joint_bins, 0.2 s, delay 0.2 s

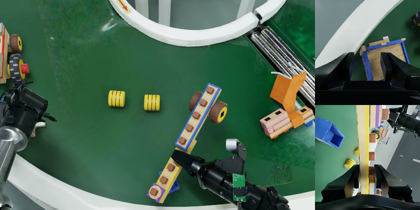R joints 31 101 -44 -49 -46 104, 317 36 119, 41 87 -27, -18 37 91, 27. L joints 5 98 -68 37 64 -105, 319 462 93, 7 54 -84, 99 7 12, 41. Camera 10 22 1019, 42 9 -90, 20 -98 0

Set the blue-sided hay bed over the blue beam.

128 128 128 128 128 128 0 127 130 128 129 128 129 143
